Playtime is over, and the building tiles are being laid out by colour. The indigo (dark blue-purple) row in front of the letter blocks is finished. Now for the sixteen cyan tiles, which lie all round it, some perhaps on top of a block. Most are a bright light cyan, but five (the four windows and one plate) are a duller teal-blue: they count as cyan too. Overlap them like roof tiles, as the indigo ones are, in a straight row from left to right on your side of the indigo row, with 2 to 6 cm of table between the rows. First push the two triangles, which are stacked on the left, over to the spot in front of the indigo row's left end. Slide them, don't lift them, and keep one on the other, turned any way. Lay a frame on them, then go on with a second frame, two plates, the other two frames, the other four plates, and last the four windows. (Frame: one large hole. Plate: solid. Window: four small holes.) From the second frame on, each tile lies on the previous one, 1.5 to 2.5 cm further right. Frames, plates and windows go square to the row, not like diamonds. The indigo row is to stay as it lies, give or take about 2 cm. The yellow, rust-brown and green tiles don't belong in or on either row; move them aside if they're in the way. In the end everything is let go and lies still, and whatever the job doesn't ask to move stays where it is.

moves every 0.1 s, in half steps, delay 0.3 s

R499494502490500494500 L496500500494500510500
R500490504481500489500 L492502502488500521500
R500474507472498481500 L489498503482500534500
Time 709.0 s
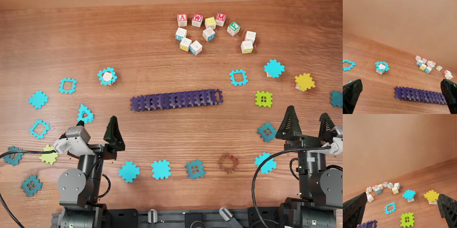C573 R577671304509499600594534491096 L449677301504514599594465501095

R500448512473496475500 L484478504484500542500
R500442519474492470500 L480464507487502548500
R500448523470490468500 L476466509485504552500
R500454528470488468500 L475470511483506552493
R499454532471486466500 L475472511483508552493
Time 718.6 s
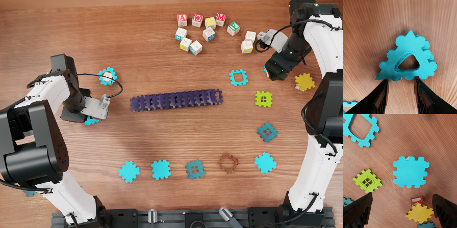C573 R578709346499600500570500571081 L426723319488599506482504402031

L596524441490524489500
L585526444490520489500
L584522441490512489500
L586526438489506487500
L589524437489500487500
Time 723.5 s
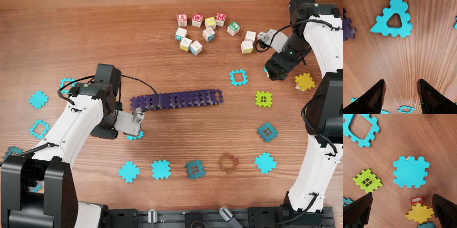C573 R578709346499600500570500571081 L449707303486599505487503401041

L424478510510446495507
L423480508508448495511
L423484508506448494508
L421488507505448496510
L422492505503446495507
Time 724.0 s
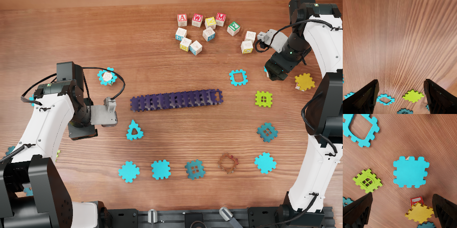C573 R578709346499600500570500571081 L433705304488599502522505403057

L422490505503446495509
L421490507503446495506
L420490505505446496506
L421492504505446496500
L425496501505450496505
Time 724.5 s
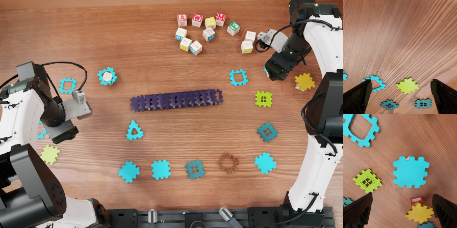C573 R578709346499600500570500571081 L415705303492600498556503417073

L433500502504458498500
L445500502504464498500
L465496504503476499500
L469498505503482499500
L470500503503486499500
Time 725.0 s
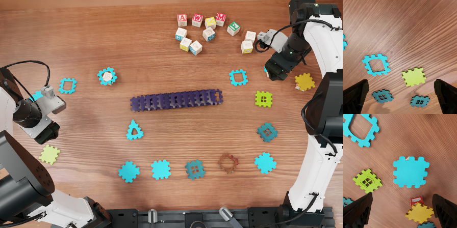C573 R578709346499600500570500571081 L402706303495600497576502435079

L467502501503488499500
L468500502503490502500
L472498504503492502500
L472498504503492502500
L469500505503492502500
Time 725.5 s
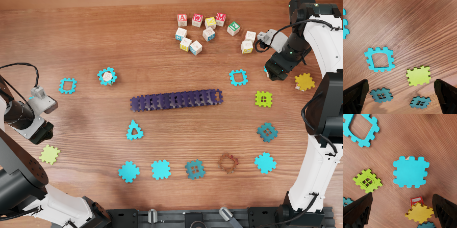C573 R578709346499600500570500571081 L398708302498600496581500442079

L471500506503492502500
L477496507505494503500
L481492508504496505500
L484490507504496505500
L485490505504496505500
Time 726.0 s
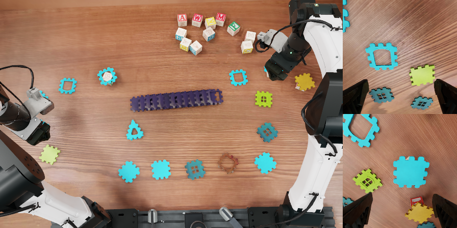C573 R578709346499600500570500571081 L395710302499600495583498445079

L485490505504496505500
L486492503
L489492503
L495494501
L496496502
L497496501
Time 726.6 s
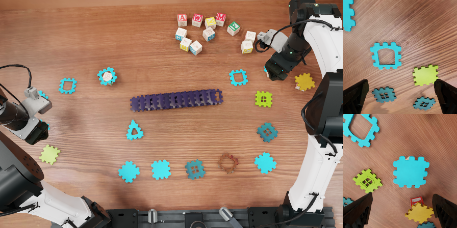C573 R578709346499600500570500571081 L393709303498600497584500445079

L497496501
L498496499
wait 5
L492520509
L486540515500498500500
L488554516499496497500
L498552503494496494500
L503550499492498493500
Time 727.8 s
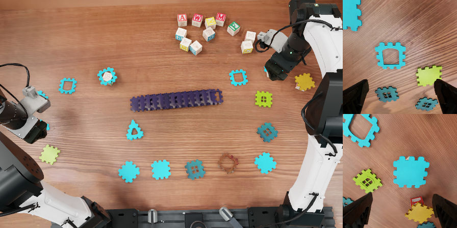C573 R578709346499600500570500571081 L391709305494600500584505446079

L503546499494498494500
L503550499494498494500
L505548496492498493500
L509542493492498493500
L509540493492500493500
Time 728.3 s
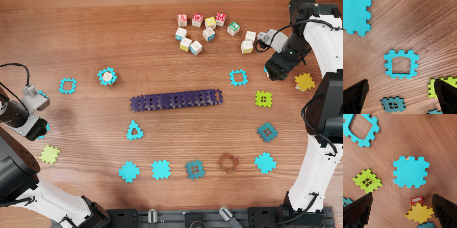C573 R578709346499600500570500571081 L389715307494600501585505448079

L506540494494500494500
L507542492492500493500
L510540492492500493500
L510538492492500493500
L510532492494500494500
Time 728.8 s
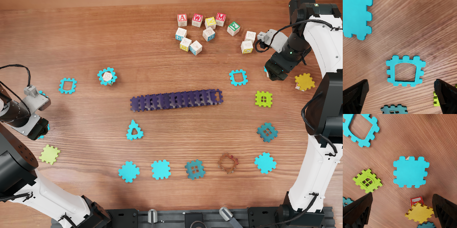C573 R578709346499600500570500571081 L388718308494600501586506448079

L511530490492500493500
L512528488492500493500
L512528488492500493500
L512528488492500493500
L512526488492502493500
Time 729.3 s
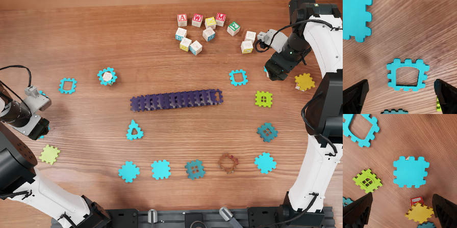C573 R578709346499600500570500571081 L388720309494600501586505449079

L511522490494502494500
L507512492
L506506494
L505506496
L505506496
L505504496
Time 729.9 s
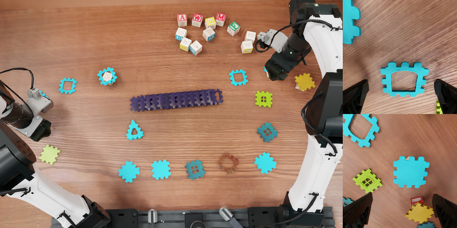C573 R578709346499600500570500571081 L388723308496600498586502449079

L505502496
L504502498
L505502496
L504502498
L504502498
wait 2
L503500499501500498468
L503500499501500498468
L504500498501500498485
hold
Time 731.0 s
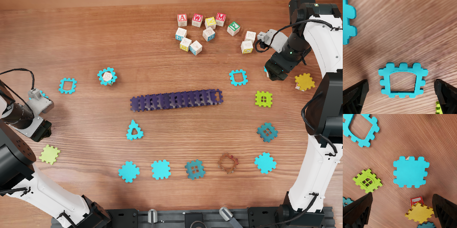C573 R578709346499600500570500571081 L389724308496600498586502448071

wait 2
L500484504503500502506
L495466509509500505500
L497440505510498506500
L502412501509498508500
L509396501509494508500
L516394505511490509500
L533410508510484511500
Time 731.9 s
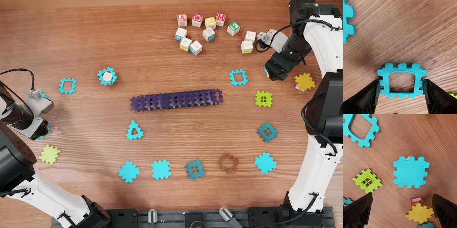C573 R578709346499600500570500571081 L390720306498600497586501448052

L547424512510480511500
L568446511508478510500
L578466502505474508500
L580478499503472507500
L578480498505470508500
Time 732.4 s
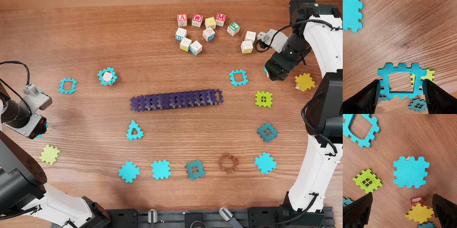C573 R578709346499600500570500571081 L398706304496600499589503454052

L575478499505468508500
L575478499505468508500
L574480500507468509500
L575482499504468509500
L575482499504466509500
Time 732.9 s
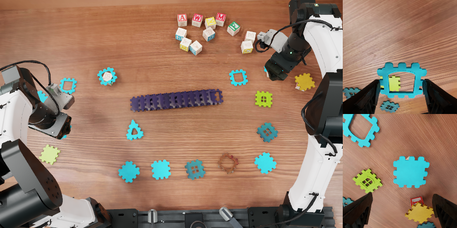C573 R578709346499600500570500571081 L417705302497600497594502465052

L575482499507466509500
L576482497507464509500
L576482497507464509500
L575484499505464508500
L574486498505464508500
